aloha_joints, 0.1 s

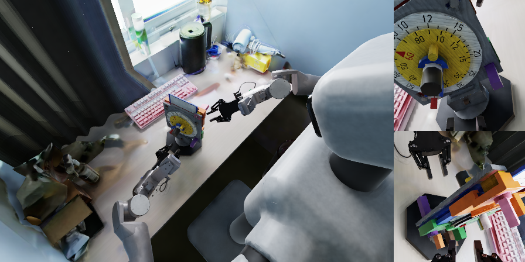R joints 7 74 -34 -126 12 5 19, 376 -99 165, 50 73 -47, 80 -17 58, 21. L joints -5 48 31 -98 -9 -18 -36, 400 78 92, 35 -89 -30, -87 -18 -46, 26. Camera 91 256 798, 37 -36 -85, -69 -72 0
[-0.090, 0.841, 0.548, -1.715, -0.150, -0.314, -0.636, 0.37, 0.119, 1.287, -0.593, -2.202, 0.216, 0.083, 0.333, 0.30]

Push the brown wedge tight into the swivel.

[-0.122, 0.805, 0.557, -1.675, -0.278, -0.221, -0.711, 0.36, 0.119, 1.287, -0.593, -2.202, 0.216, 0.083, 0.333, 0.30]
